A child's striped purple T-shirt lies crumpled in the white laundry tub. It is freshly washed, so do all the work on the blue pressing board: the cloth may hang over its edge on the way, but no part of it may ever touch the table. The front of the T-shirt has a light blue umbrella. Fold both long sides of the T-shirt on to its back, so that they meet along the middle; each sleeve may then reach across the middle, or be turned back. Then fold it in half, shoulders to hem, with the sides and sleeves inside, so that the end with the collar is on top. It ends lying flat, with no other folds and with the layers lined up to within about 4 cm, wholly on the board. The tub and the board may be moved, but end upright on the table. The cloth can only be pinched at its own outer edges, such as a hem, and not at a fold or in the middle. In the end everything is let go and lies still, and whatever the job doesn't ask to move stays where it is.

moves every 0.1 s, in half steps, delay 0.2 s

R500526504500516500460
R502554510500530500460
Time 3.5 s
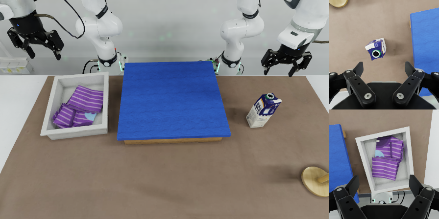C554 R398619388498600500400498506087e407584501 L608640390503600498401503515088e608585510

R502578514498544500460
R504590518498548500464
R504590528496550500479
R506586534494550500489
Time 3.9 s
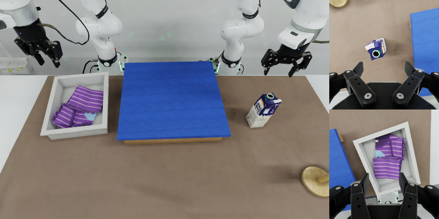C554 R398628388498600502403497524046e407584502 L608640390503600498401503515088e608585510

R506584536494552500500
R504584536494552500500
R504584534492552500500
R504586532492552500500
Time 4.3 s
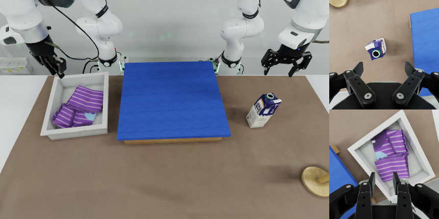C554 R399641391498600503413497549035e406584507 L608640390503600498401503515088e608585510

R504586530492552500500
R506584532494552498500
R506584530494552498500
R506582530494552498500
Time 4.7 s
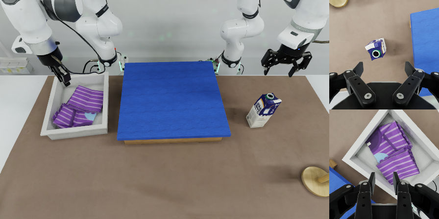C554 R399655394498600503429496570035e407583511 L608640390503600498401503515088e608585510

R508582528492552498500
R510582528492552498500
R510580528492552496500
R510580528492552496500
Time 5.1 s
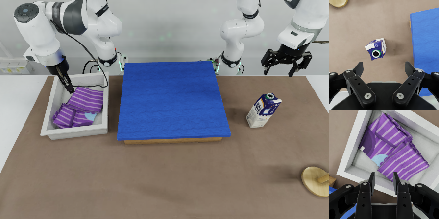C554 R399669396497600503450496586035e407583512 L608640390503600498401503515088e608585510

R510578526492554496500
R510578526492554496500
R510572524492550496500
R508564522494544498500
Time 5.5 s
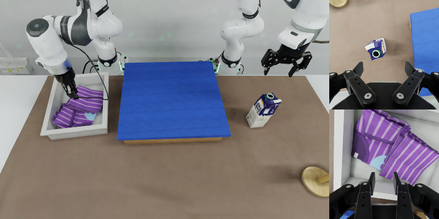C554 R400682399498600503474497597035e407583512 L608640390503600498401503515088e608585510

R508552518494538498500
R508532510494526498500
R508526506494522496500
R506524504494520496500
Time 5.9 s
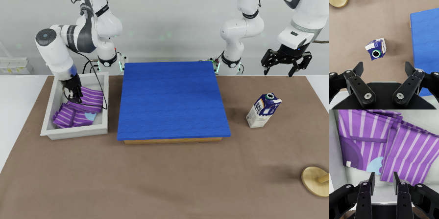C554 R400692402498600503493497600035e408583512 L608640390503600498401503515088e608585510

R504524504494520496500
R504524502494518498500
R506522502494516498500
R506520500496516498500
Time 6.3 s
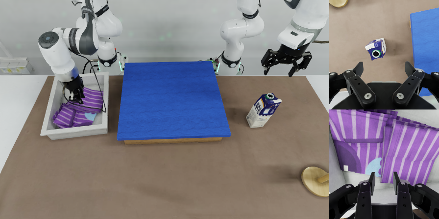C554 R400695403499600502501498600035e408583512 L608640390503600498401503515088e608585510

R506520500496516498500
R506520498496514498500
R506516496496510498500
R504512494496506496500
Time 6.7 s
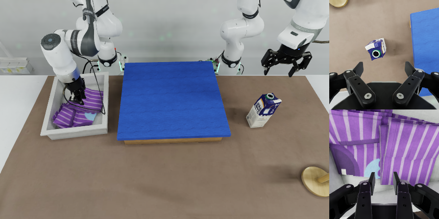C554 R401697404499600502507498600035e408583512 L608640390503600498401503515088e608585510

R504508494496506496500
R504506492496504496500
R504506492496504498500
R504506492
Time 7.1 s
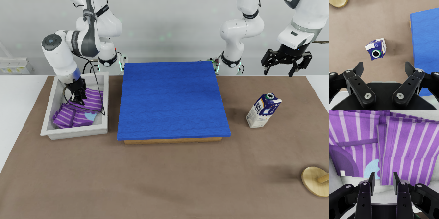C554 R401698404499600502509498600035e408583512 L608640390503600498401503515088e608585510

R504506494
R502504496
hold
hold
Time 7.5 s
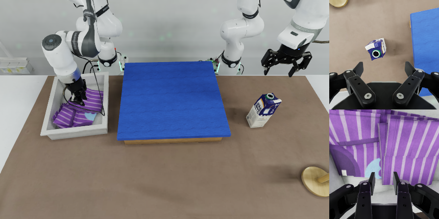C554 R401699403500600500510500599035e408583512 L608640390503600498401503515088e608585510

hold
hold
R500500500500460500500
R500500500500420500500
R500500500500388500500
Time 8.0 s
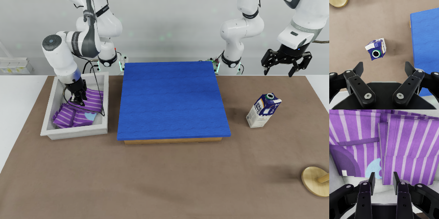C554 R401699403500600500507500600035e408583512 L608640390503600498401503515088e608585510

R500500500500374500500
R498500500500368500500
R498500500500366502500
R496500500500364504500
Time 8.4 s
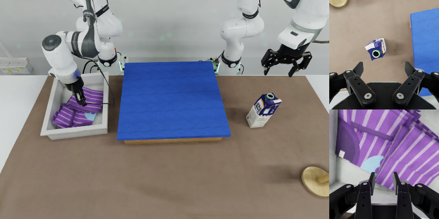C554 R402699403501600500450501587035e408583512 L608640390503600498401503515088e608585510

R494498500500364504500
R494498500500364504500
R494498498500364504500
R494498498500362504500
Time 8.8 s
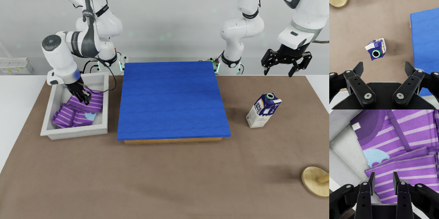C554 R402699404502600500406502535035e407583512 L608640390503600498401503515088e608585510

R494498498500362506500
R492498498498364506500
R492498498498364504500
R492498500500364504500
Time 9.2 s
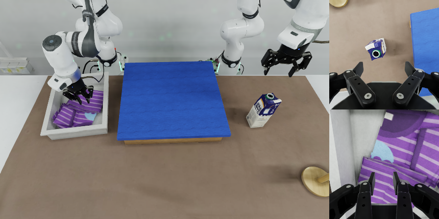C554 R402699403502600500406502466035e405583512 L608640390503600498401503515088e608585510

R492498502500364504500
R494498502500364504500
R494496502498364504500
R494496502498404504500
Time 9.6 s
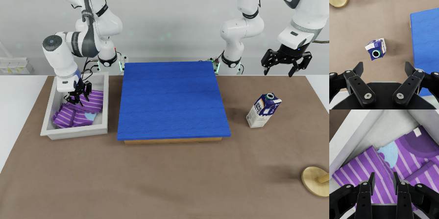C554 R402699403502600500450501414035e404583512 L608640390503600498401503515088e608585510

R494496502500442504500
R494496504500472506500
R494496504500484506500
R494496504500488504500
